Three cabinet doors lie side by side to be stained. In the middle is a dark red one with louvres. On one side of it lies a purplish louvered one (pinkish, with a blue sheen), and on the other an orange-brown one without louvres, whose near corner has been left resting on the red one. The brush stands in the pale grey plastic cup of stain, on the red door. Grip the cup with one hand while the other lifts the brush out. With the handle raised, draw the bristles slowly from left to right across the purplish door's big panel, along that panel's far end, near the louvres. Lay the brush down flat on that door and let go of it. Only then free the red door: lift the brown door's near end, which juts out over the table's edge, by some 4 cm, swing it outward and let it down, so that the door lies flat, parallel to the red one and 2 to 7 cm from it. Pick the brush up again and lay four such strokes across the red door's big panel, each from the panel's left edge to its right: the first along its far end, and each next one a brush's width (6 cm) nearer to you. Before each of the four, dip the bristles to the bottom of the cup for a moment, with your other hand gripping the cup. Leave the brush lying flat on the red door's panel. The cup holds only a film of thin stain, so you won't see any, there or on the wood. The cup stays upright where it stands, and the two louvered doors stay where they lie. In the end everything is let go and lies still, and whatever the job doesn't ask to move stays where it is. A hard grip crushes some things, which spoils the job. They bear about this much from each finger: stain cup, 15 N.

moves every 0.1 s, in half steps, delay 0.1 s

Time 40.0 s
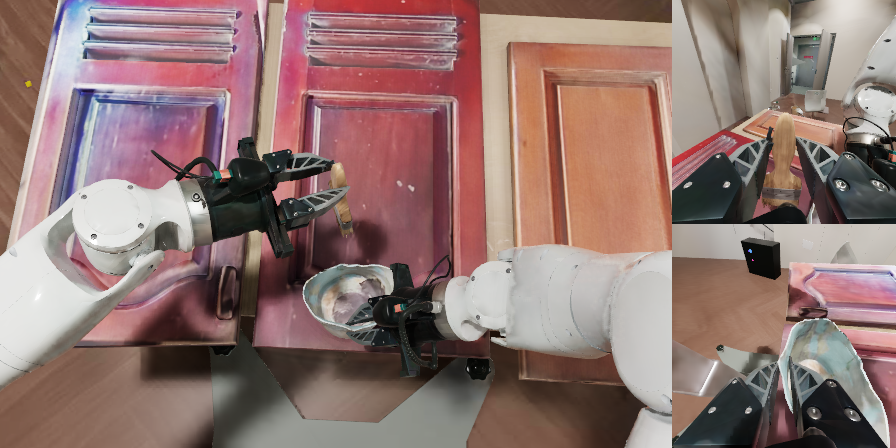C573 R505722283430571494492501600008e561600265 L500673317591525531534494406027e389655238

L488496366
L504544401
L512588442
L515614474
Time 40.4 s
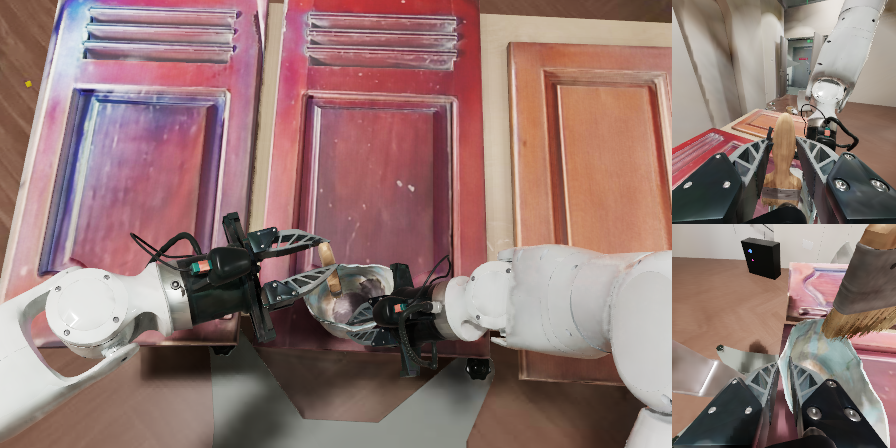C573 R505722283430571494492501600008e561600265 L498678296592525530532496405027e382639226

L517624490
L514608499e520598498
L512584499e519582492
L508548503
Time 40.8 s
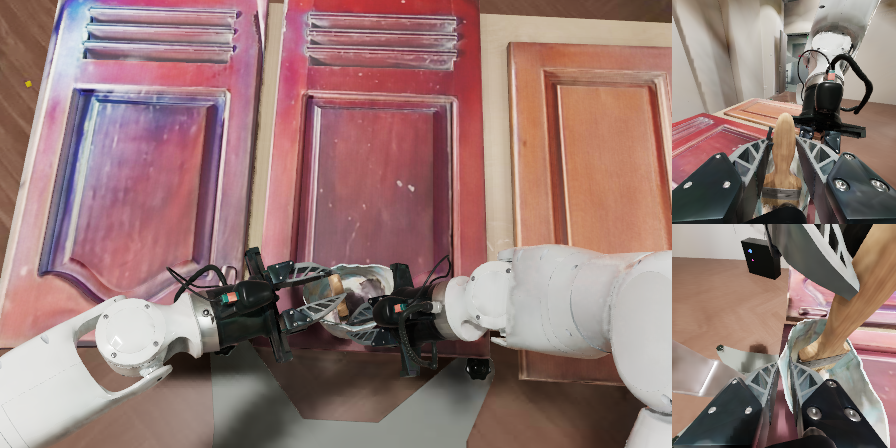C573 R505722283430571494492501600008e561600265 L501702293592525530532495405027e384654227

L506530501
L506516497
L506510497
L502506498
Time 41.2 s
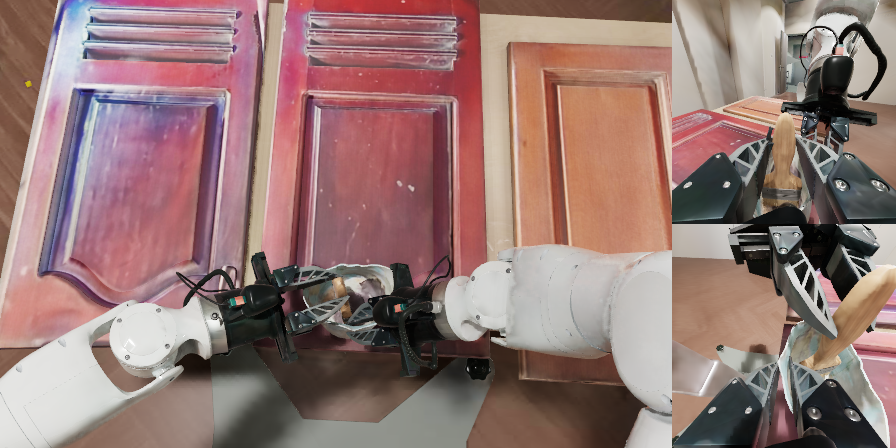C573 R505722283430571494492501600008e561600265 L502707294592524530532495405027e386660227

L500504500
L500504498
L498504498
L498504498
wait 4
L500504500499502508490
L500504500497502512490
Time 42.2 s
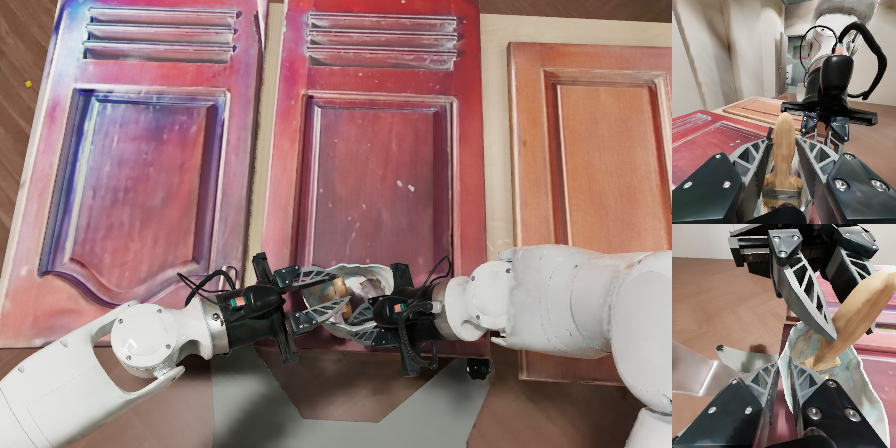C573 R505722283430571494492501600008e561600265 L502707294592524530532495405027e387660227

L498504498492502523490
L496504498489500529490
L498504498489500533490
L498504498490502535490
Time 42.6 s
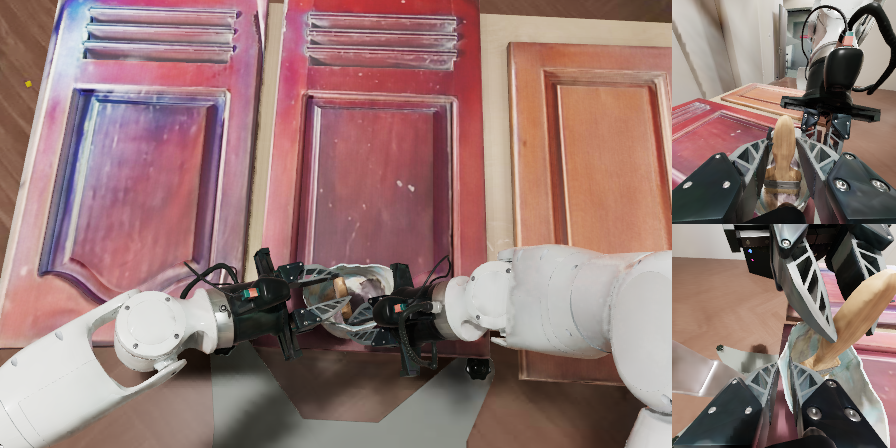C573 R505722283430571494492501600008e561600265 L502708294587541527532495405027e386659229

L498502498489502531490
L500502498491502527490
L502500496494502519490
L502500496495500513490
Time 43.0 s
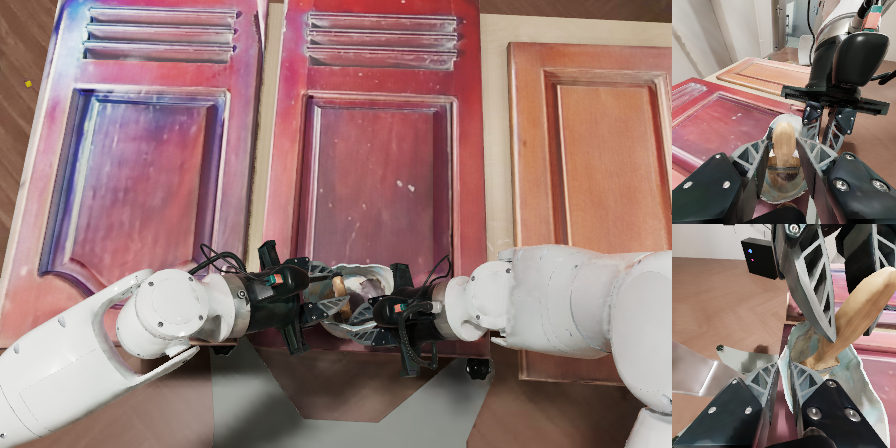C573 R505722283430571494492501600008e561600265 L501708294576560523532496405027e388660233

L502500496497500506490
L504500496
L502500496
L502500496
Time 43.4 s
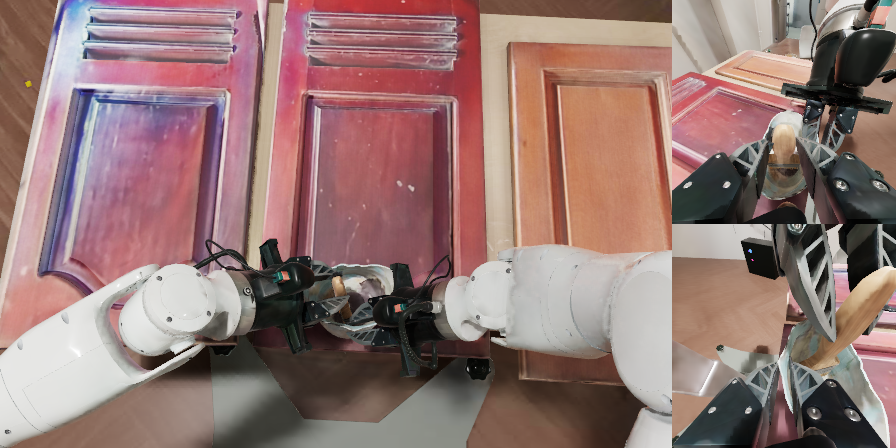C573 R505722283430571494492501600008e561600265 L501708294574564522532496405027e389660235

L502500496
L502500496
L504500496
L502500496
L498468496
L494434497
L494388503
L492362505
L491354507506502497490
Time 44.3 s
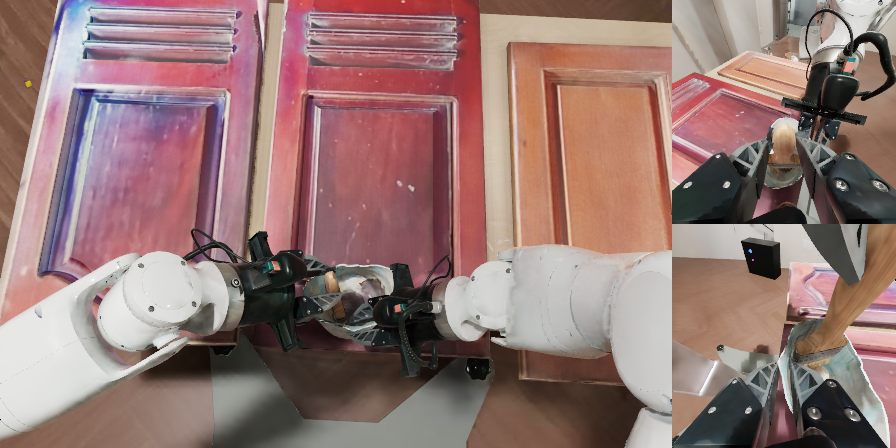C573 R505722283430571494492501600008e561600265 L499695293573566521533493406027e387656235

L489360511506500497490
L484406556511488491490
L478450601516478484490
L470490622513472485490
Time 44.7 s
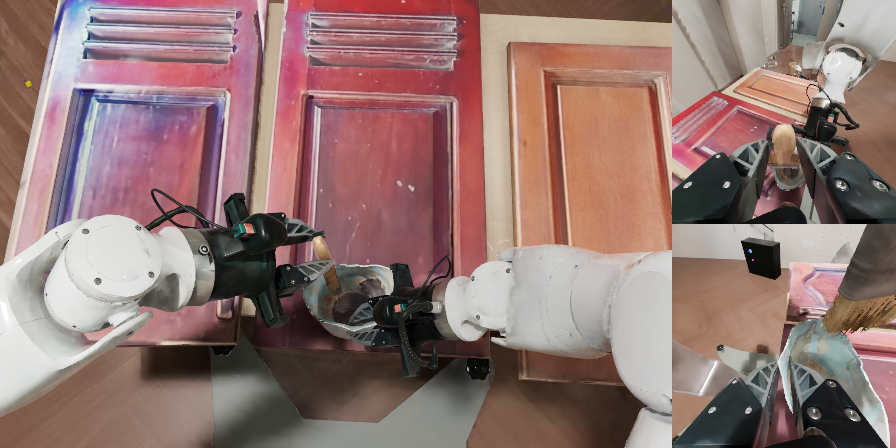C573 R505722283430571494492501600008e561600265 L495673301574562527538496407027e386651237

L473504625513474485490e509520513
L474530619509480487490e516528520
L472548615507484489490
L475556611505488489490
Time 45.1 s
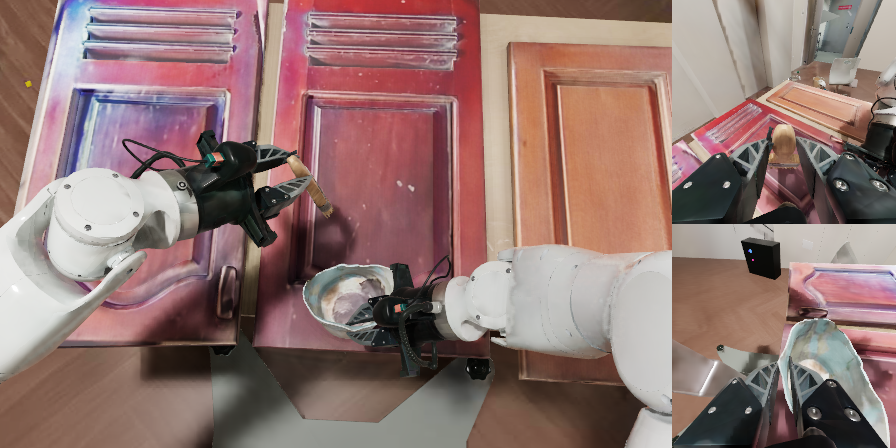C573 R505722283430571494492501600008e561600265 L488678327572552545553499415027e389656240

L473556611505488491490
L475554613503488490490
L475554613505488489490
L474554615505488491490
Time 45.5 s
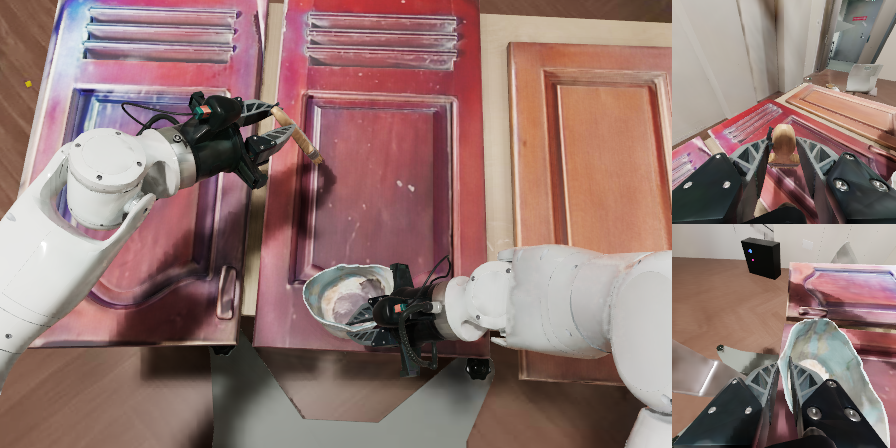C573 R505722283430571494492501600008e561600265 L482691351571546553561499420027e397665248

L473554613505488491490
L488556582503490494490e558536538
L501562548502494496490e549534523
L510544523501500494490
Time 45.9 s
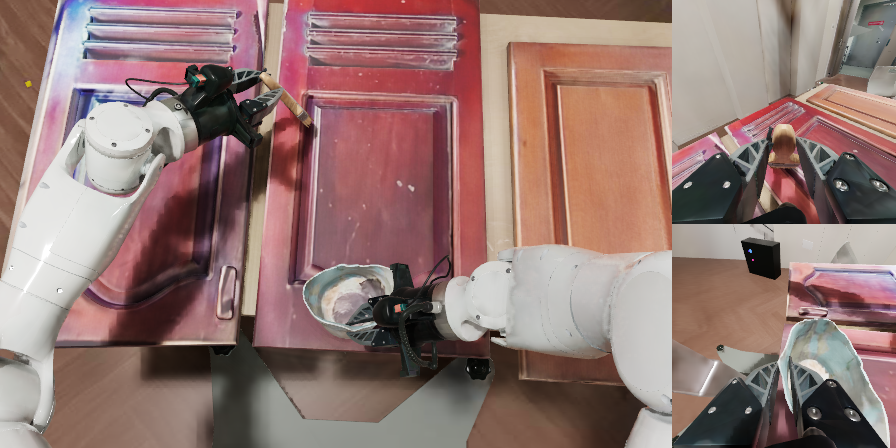C573 R505722283430571494492501600008e561600265 L477705370568543560566499425027e407671256

L507532509
L508514503
L512504503
L510502501
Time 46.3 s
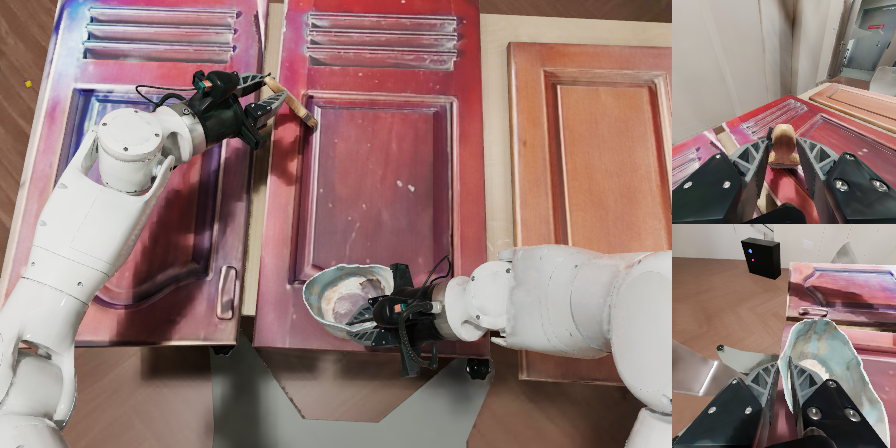C573 R505722283430571494492501600008e561600265 L478711372568541560567498426027e411674257

L508500497
L506500497
L506500497
L506500497
L506500497
L506500497
L506500497
L504500498
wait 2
L516502498
L528506497
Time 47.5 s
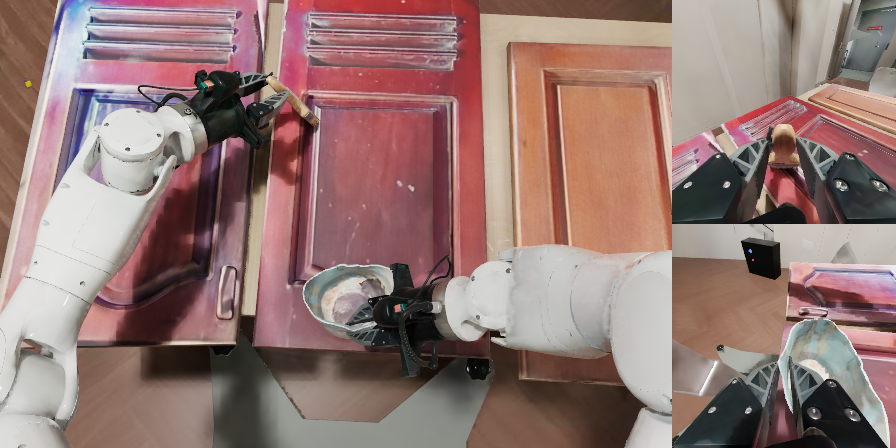C573 R505722283430571494492501600008e561600265 L479711372569541560566498425027e412675258

L534506499
L532504499
L532504499
L532504499
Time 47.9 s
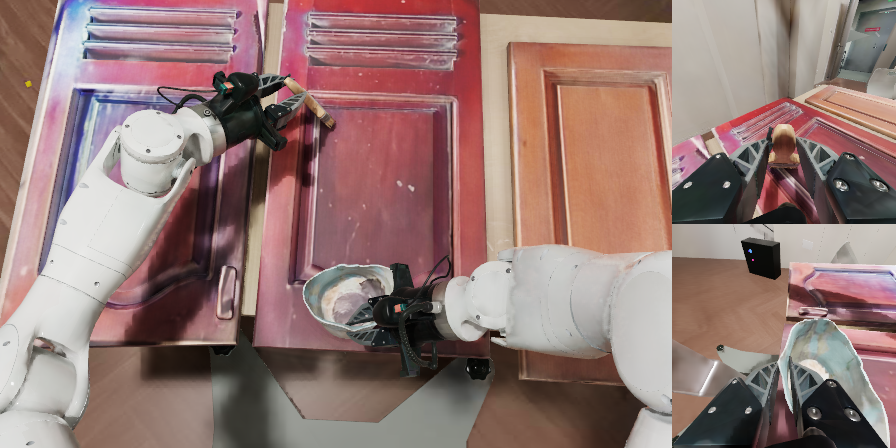C573 R505722283430571494492501600008e561600265 L486711371570540560566498425027e414676259

L530504499
L530504499
L530504499
L532504499
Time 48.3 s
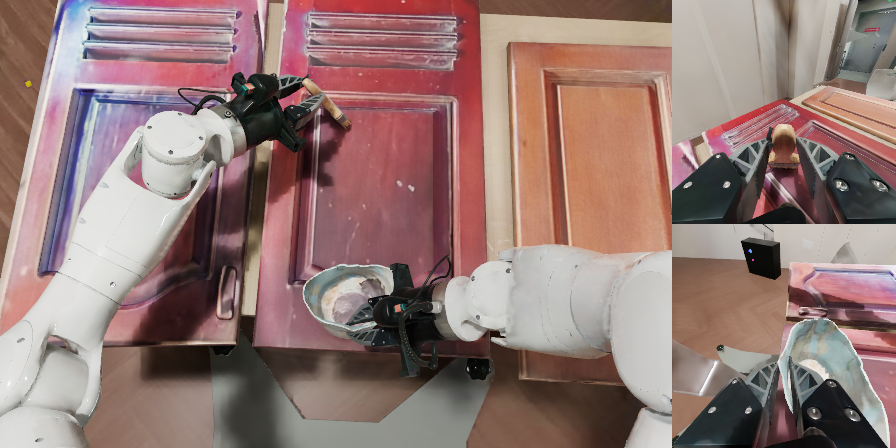C573 R505722283430571494492501600008e561600265 L493711371570540560566498425027e417677260

L532504499
L532504499
L530506499
L530504499
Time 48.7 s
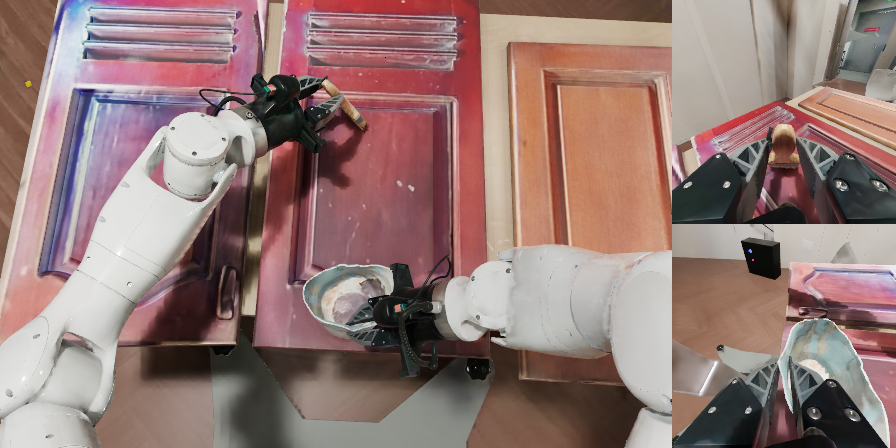C573 R505722283430571494492501600008e561600265 L500711371570540560566498425027e420678261

L530504499
L530506499
L530506501
L528504501
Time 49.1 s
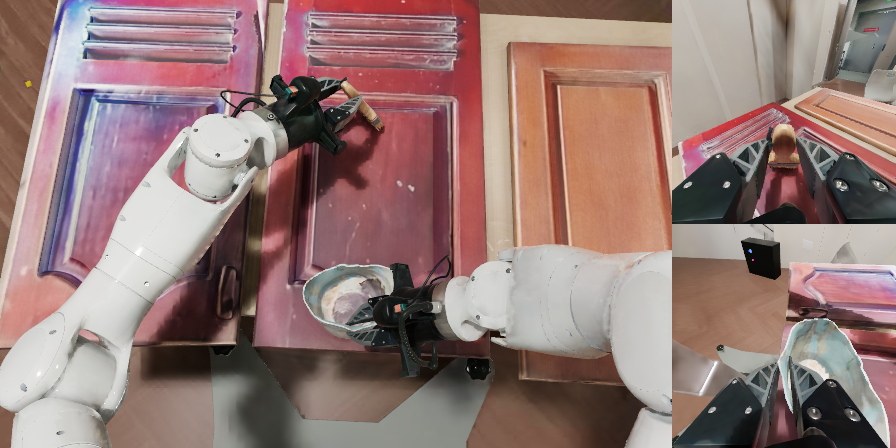C573 R505722283430571494492501600008e561600265 L507711370570540559566498424027e424680262

L526504501
L526504501e526512503
L528504501e526512503
L526506501
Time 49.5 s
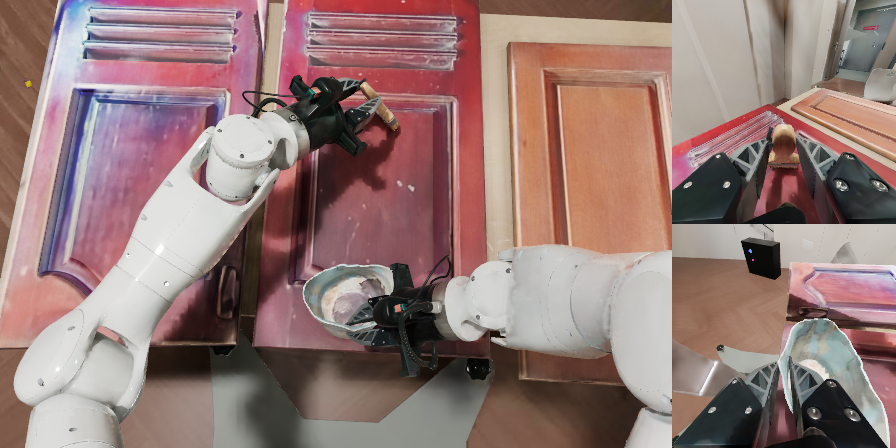C573 R505722283430571494492501600008e561600265 L514711370570540559565498424027e428681263

L524506504
L526506503
L526506501
L526506501
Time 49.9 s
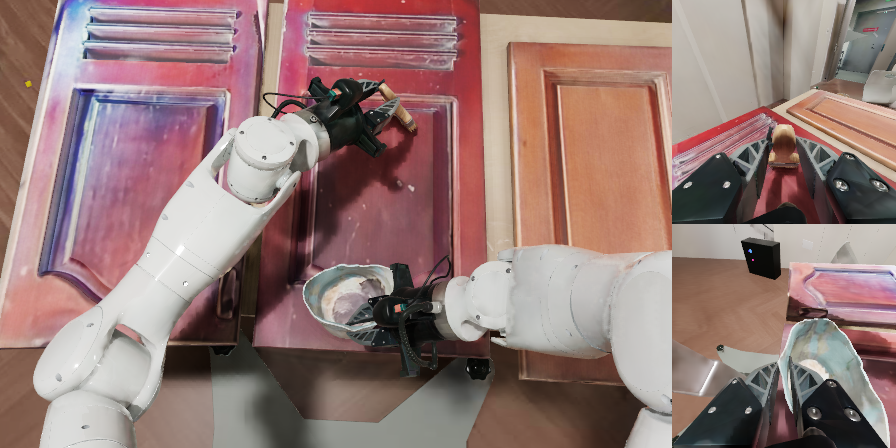C573 R505722283430571494492501600008e561600265 L521711369570540559565498424027e433682264

L526506503
L526506503
L526504503
L526506501
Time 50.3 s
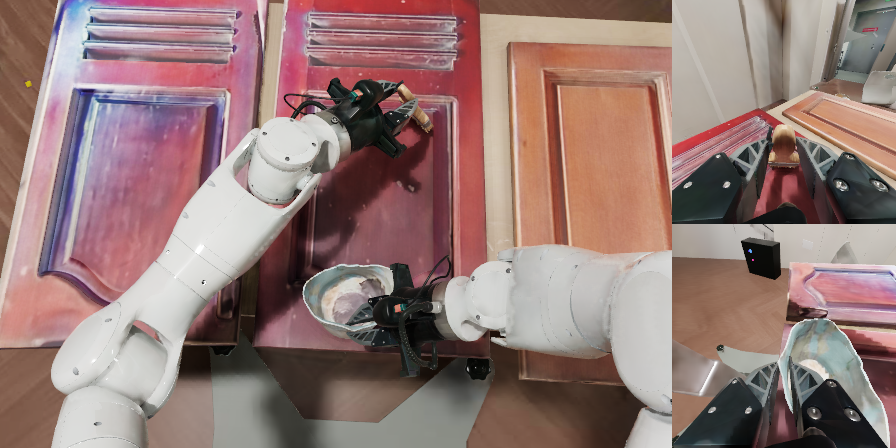C573 R505722283430571494492501600008e561600265 L528711369570540559565497424027e437682266

L526506501
L524506504
L524506504
L526506503
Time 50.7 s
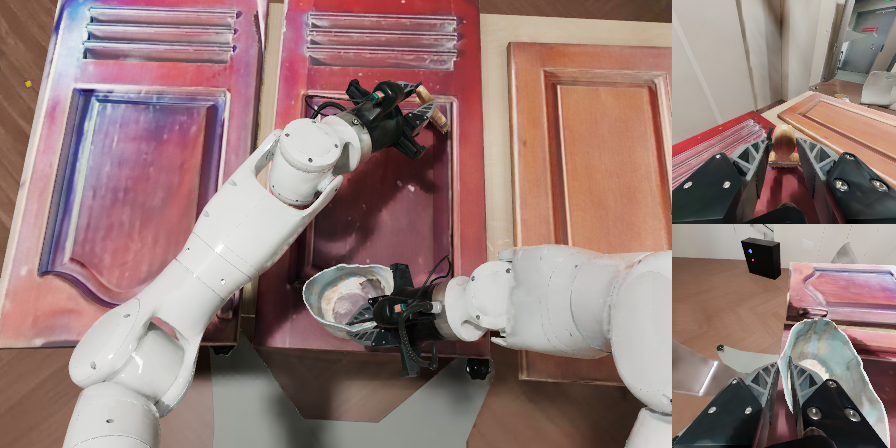C573 R505722283430571494492501600008e561600265 L535711368570540559565497424027e442682267

L526506503
L526506501
L524506504
L524506504
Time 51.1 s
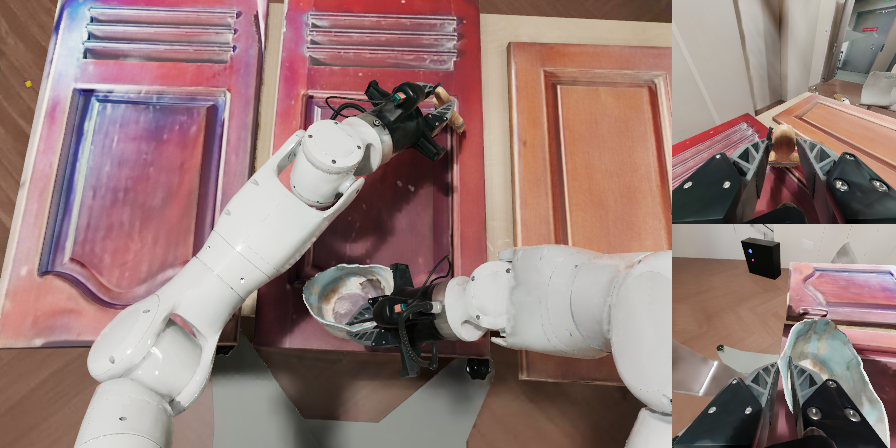C573 R505722283430571494492501600008e561600265 L542711368570540559565497424027e447682268

L511506505
L496506504
L489506507
L489506507
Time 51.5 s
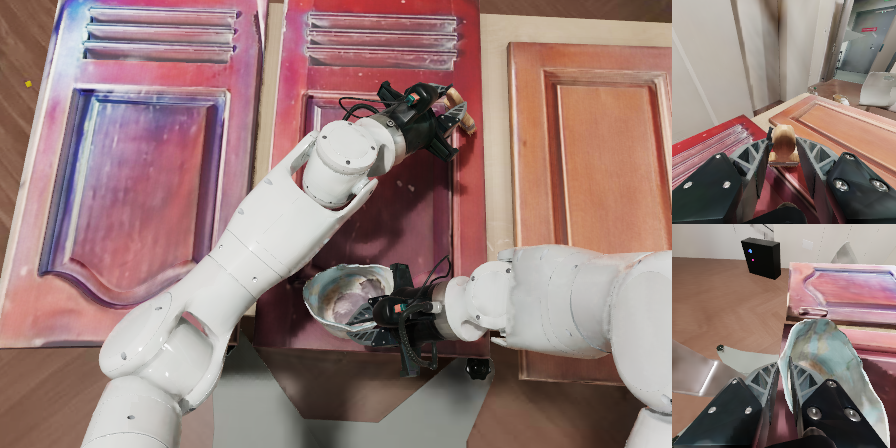C573 R505722283430571494492501600008e561600265 L545711368570540559565497424027e449682268

L491504507
L491506507
L489506507
L489506507
L478476500
L465446493498496502490
L445420471498502504490
L435404450498510504490
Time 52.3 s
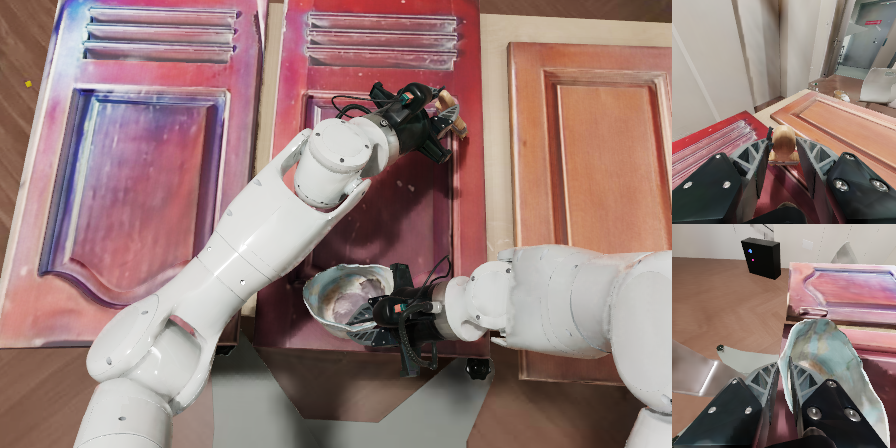C573 R505722283430571494492501600008e561600265 L540707364569545557565497424027e444682267

L423412433499516506490
L422422422499520508490
L419426418497520510490
L419426416497520510490
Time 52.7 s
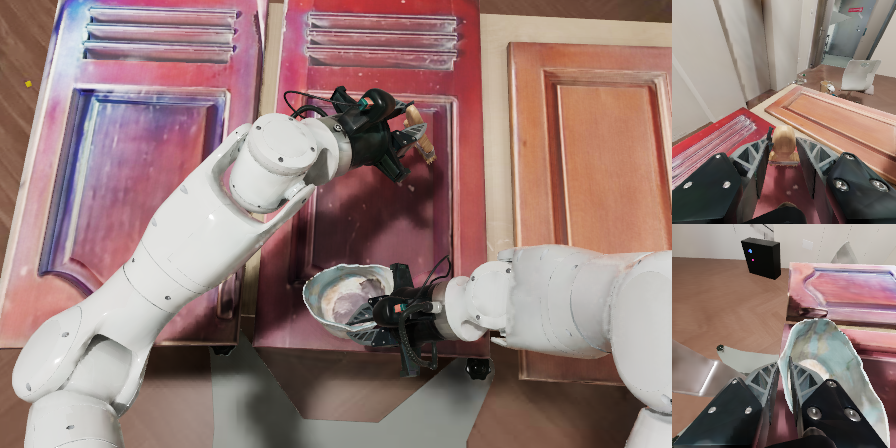C573 R505722283430571494492501600008e561600265 L525694349572552546555498416027e425678264

L421426418497520510490
L419426420497520510490
L421426420499520508490
L421430418499518510490e412412461
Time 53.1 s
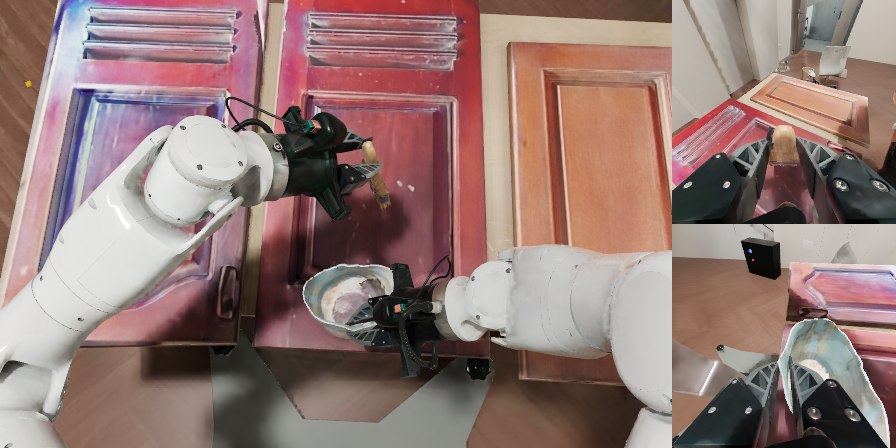C573 R505722283430571494492501600008e561600265 L509682329573561531541497409027e407668258

L440446406501512508490e420422448
L455464396503508506490
L476484384502506504490
L484492383
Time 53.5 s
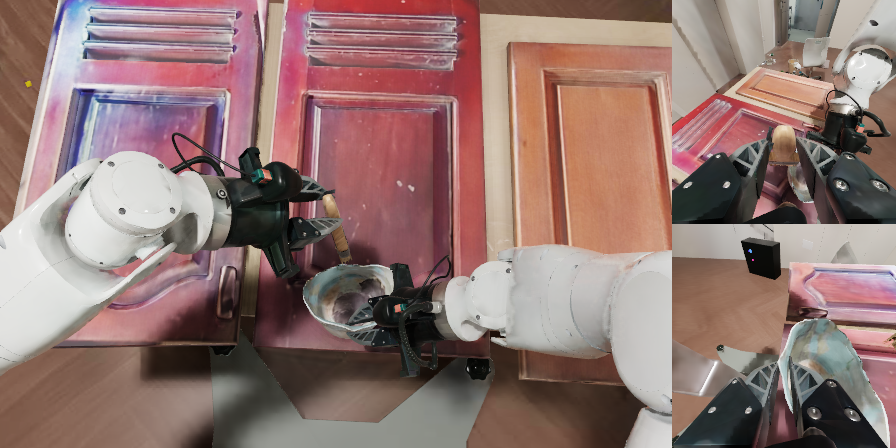C573 R505722283430571494492501600008e561600265 L498674308573565522532496405027e392655247

L498540420e459454430
L506584463e480476458
L509616485
L515620492
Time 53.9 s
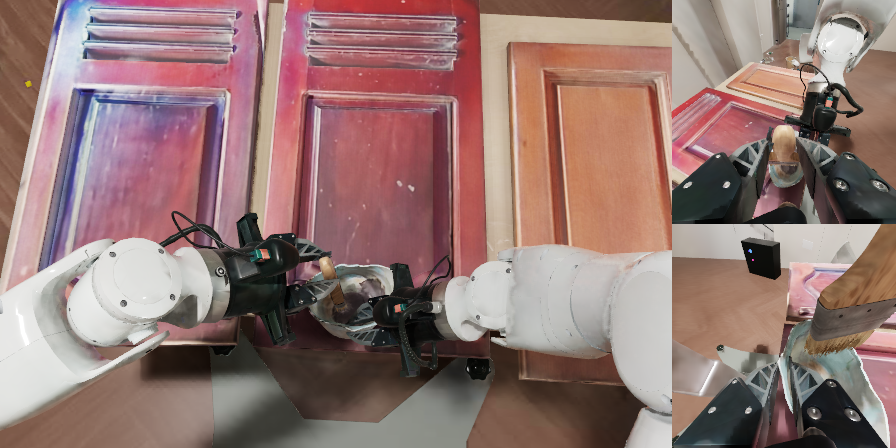C573 R505722283430571494492501600008e561600265 L498686294572565523532498405027e386650236

L514600499
L510578501
L505548508
L503532506
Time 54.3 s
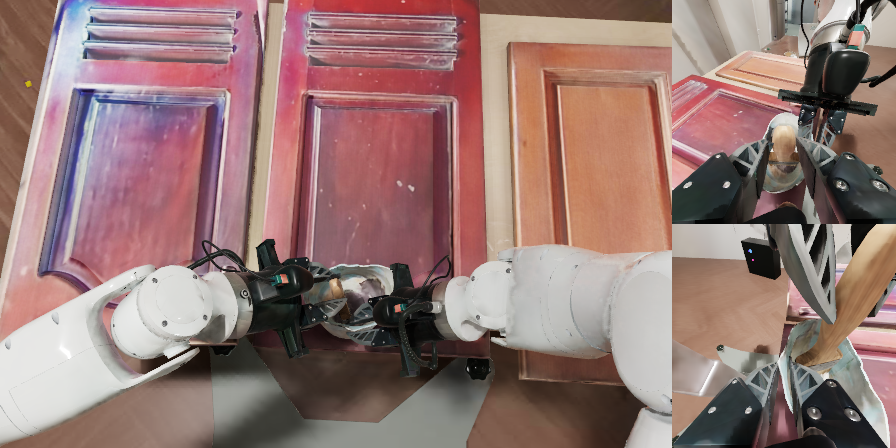C573 R505722283430571494492501600008e561600265 L500707292572566521531497405027e387657235

L501514508
L501508508
L499506506
L496504504
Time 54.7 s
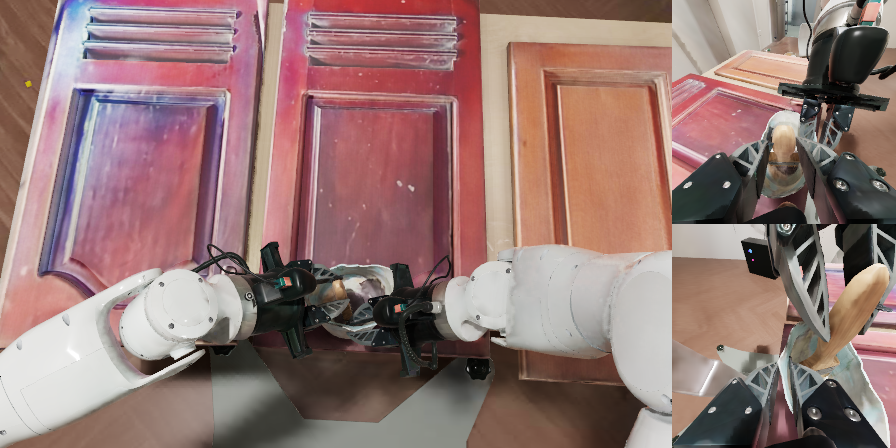C573 R505722283430571494492501600008e561600265 L501708293573564523531498405027e388658235

L496504502
L496504502
L496504502
L496504502
L496504502
L496504502
L496504502
L496504502
L492468503
L488432503
L487384509
L485356514506498497490
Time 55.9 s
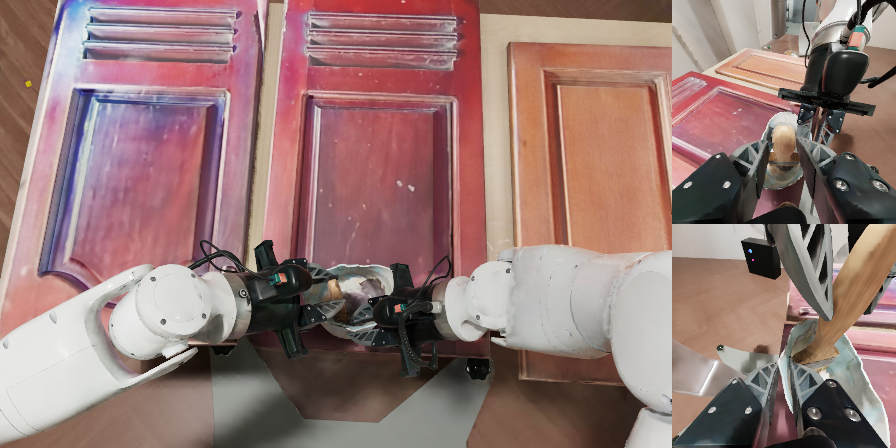C573 R505722283430571494492501600008e561600265 L499701292572566521532495405027e387655235

L484354520508498497490
L483362526510496497490
L475410575511484491490
L470458620515474484490
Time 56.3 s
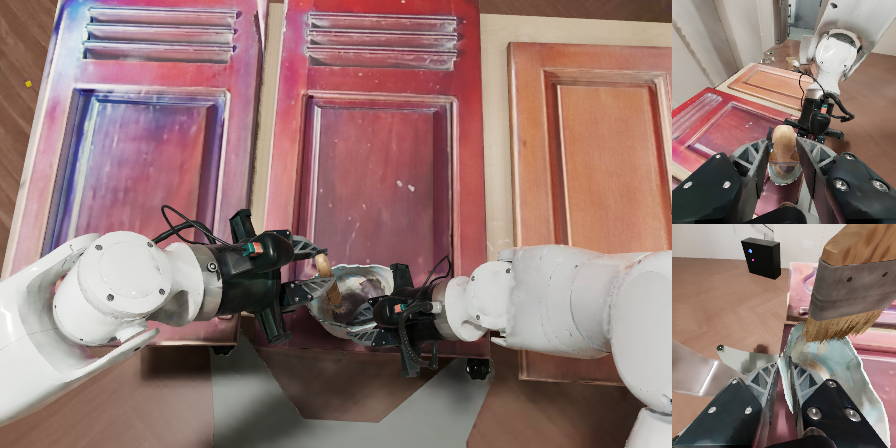C573 R505722283430571494492501600008e561600265 L496676296573564524535497406027e385648236

L464500636511470485490
L461522631509472487490
L458548623507478487490
L458566617505482489490
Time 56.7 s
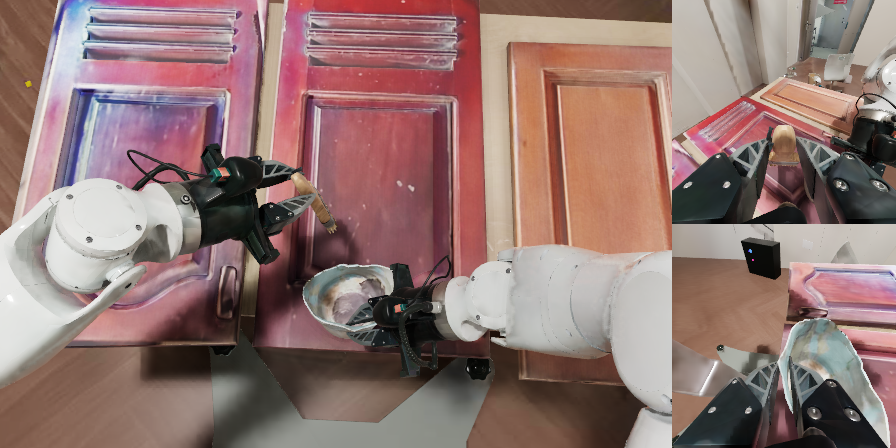C573 R505722283430571494492501600008e561600265 L489677322573554542551499414027e388653239

L457576611503482492490
L459574611505482491490
L458572605505484491490
L460568601503484492490
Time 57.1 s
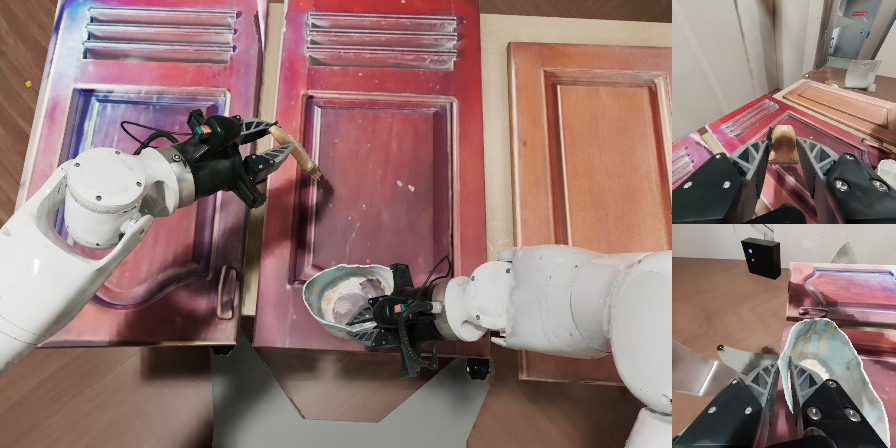C573 R505722283430571494492501600008e561600265 L481693344570549552560499420027e393662244

L473556573503488494490
L487548546504494496490e529534513
L498540522e523530506
L501534514
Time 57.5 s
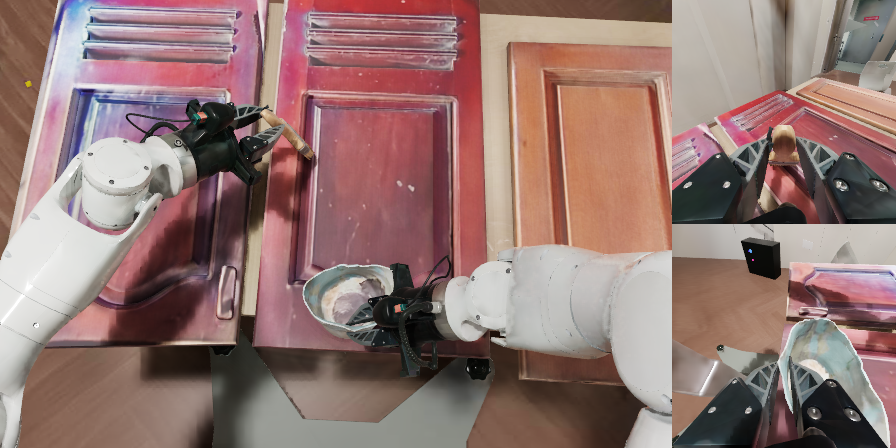C573 R505722283430571494492501600008e561600265 L477707356568546556564498424027e399669248

L509518509
L515512507
L522506504
L526504503
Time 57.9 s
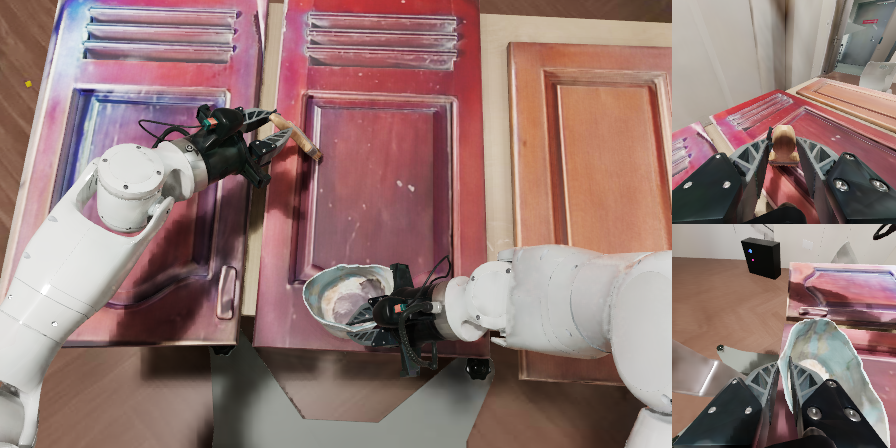C573 R505722283430571494492501600008e561600265 L480711357569544557564498424027e402673249

L530504501
L532504499
L532504499
L532504499
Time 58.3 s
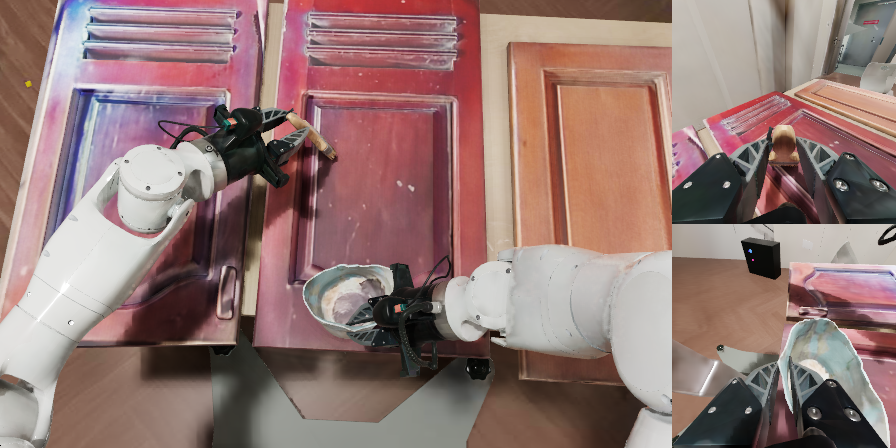C573 R505722283430571494492501600008e561600265 L487711357569544557565498424027e405675250

L532504499
L532504499
L532504499
L530504499
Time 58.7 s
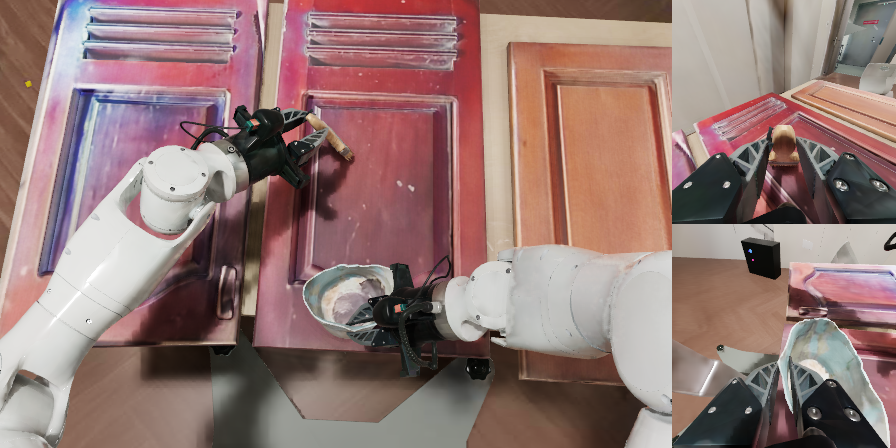C573 R505722283430571494492501600008e561600265 L494711357569544557565498424027e408677252

L530504499
L532504499
L532504499
L530504499
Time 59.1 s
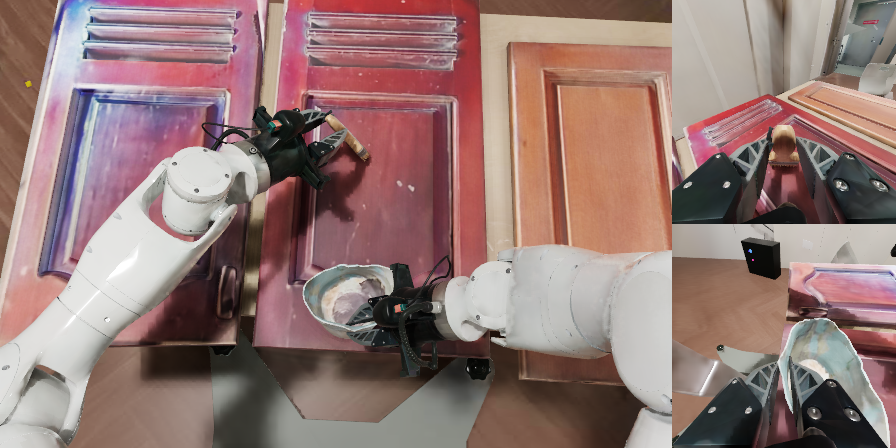C573 R505722283430571494492501600008e561600265 L501711356569544557565498424027e412679254

L530504499e524518504
L530504499e524518504
L530504499
L526504501
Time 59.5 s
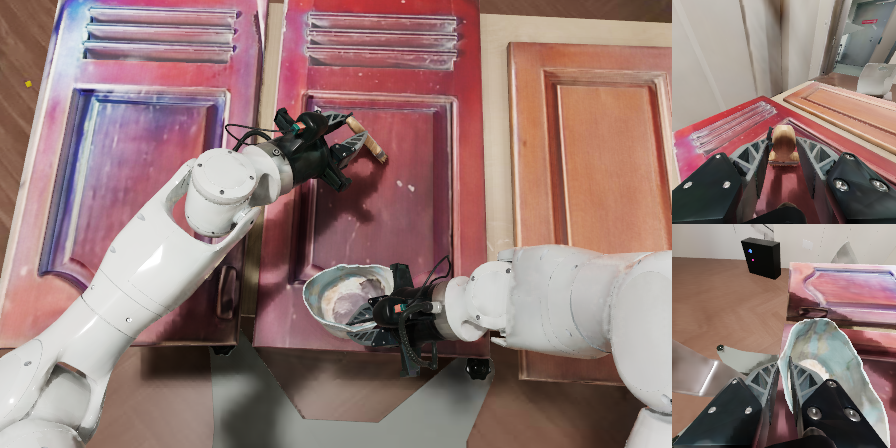C573 R505722283430571494492501600008e561600265 L508711355569544557564498423027e416681255

L528504501
L528504503
L528504503
L528504503
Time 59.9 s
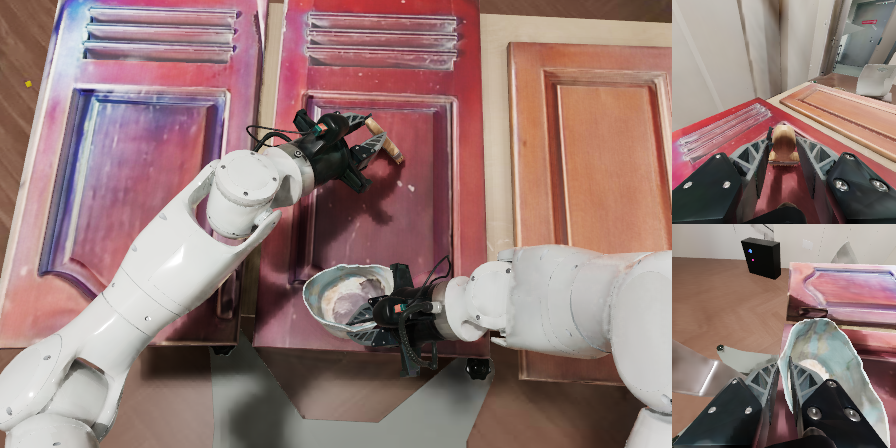C573 R505722283430571494492501600008e561600265 L515711355569544557564498423027e421683257

L526504501
L526504501
L526504503
L528504503
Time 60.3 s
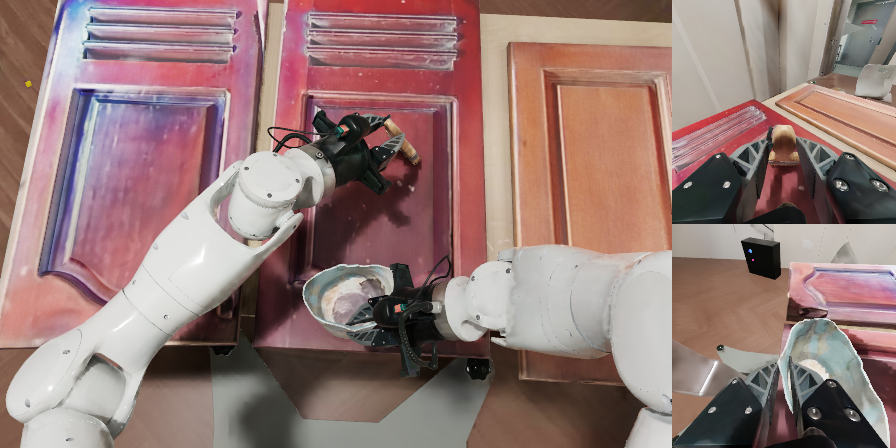C573 R505722283430571494492501600008e561600265 L522711355569544557564498423027e425684258

L528504503
L528504503
L526504503
L526504503
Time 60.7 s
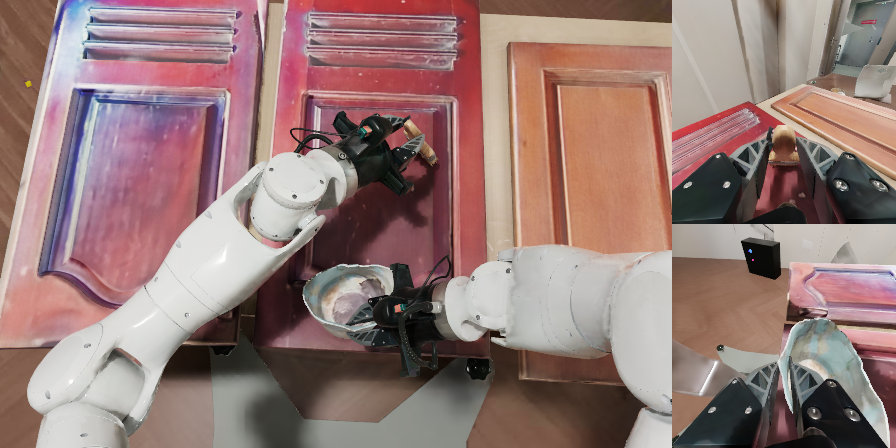C573 R505722283430571494492501600008e561600265 L529711354569544557564498423027e430685260

L526504503
L526504503
L526504503
L526504503e532508501
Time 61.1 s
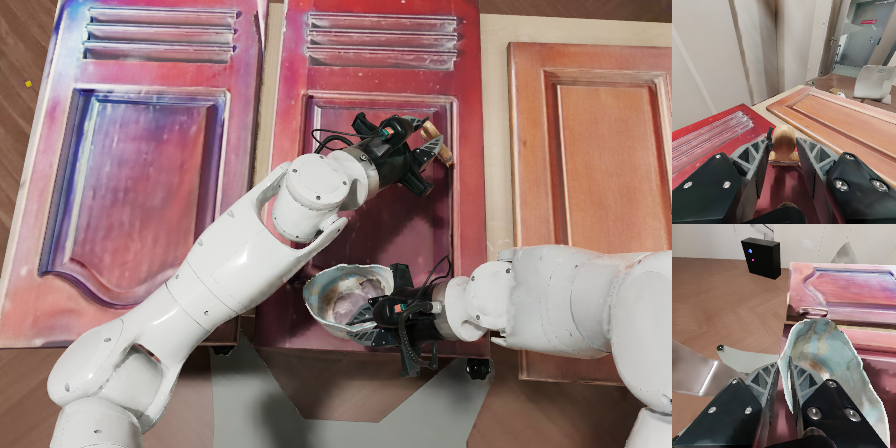C573 R505722283430571494492501600008e561600265 L536711354569544557564498423027e435686261

L526504503e532508501
L526504503
L511504505
L497504506
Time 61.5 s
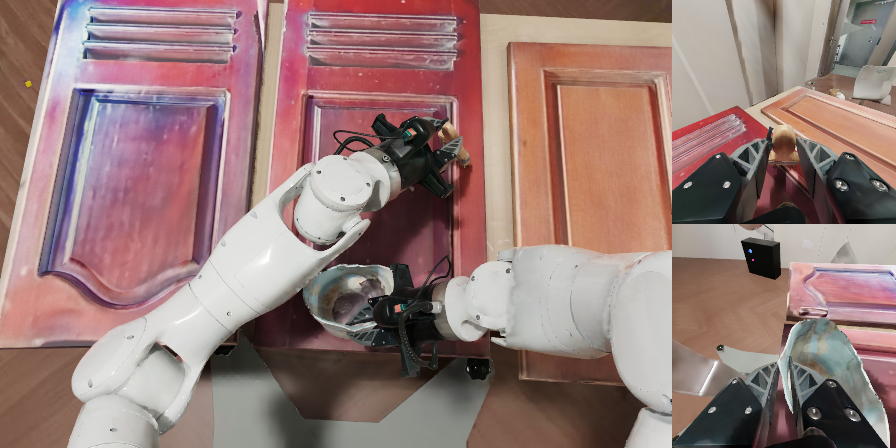C573 R505722283430571494492501600008e561600265 L543711353570544557564497423027e441687262

L491504507
L491504507
L491504507
L491504507
L493504507
L493504507
L492504505
L492504505
L492504505
L482472500
L469440495
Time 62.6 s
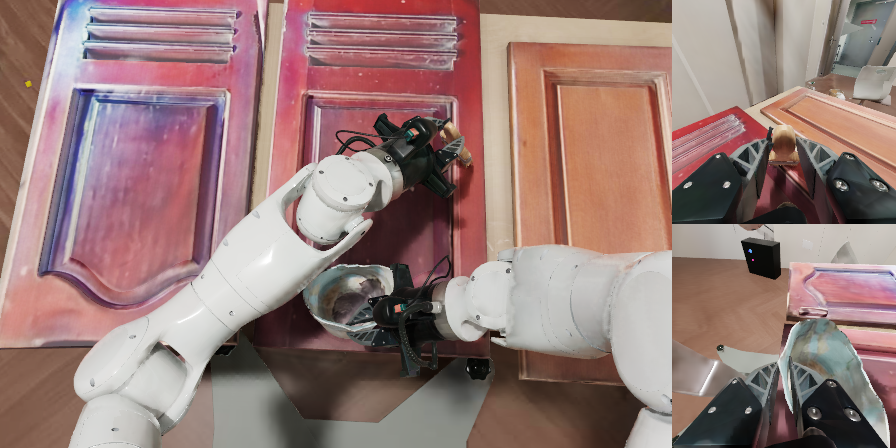C573 R505722283430571494492501600008e561600265 L543711353569545557564498424027e440687262

L447412473500506502490
L435398452498516504490
L421402438497522508490
L416406430497524510490
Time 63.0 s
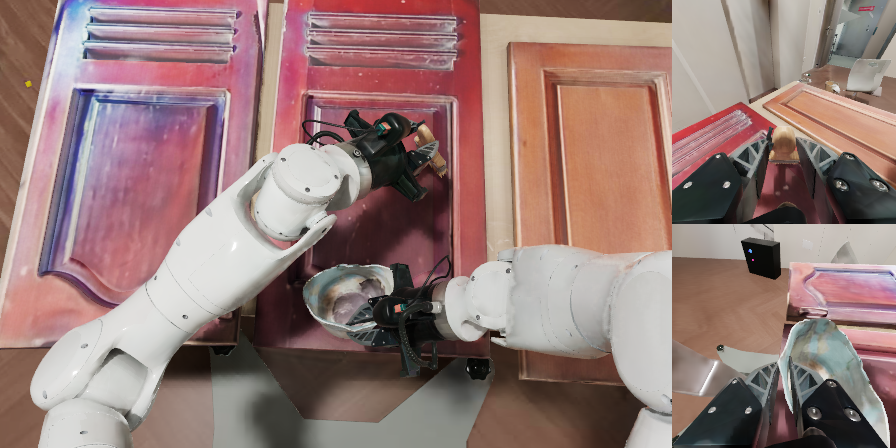C573 R505722283430571494492501600008e561600265 L530699345569552550560498420027e428683261

L414410428499526510490
L414412428499526510490
L414416426497524510490e402402484
L416418426497524512490e407392475
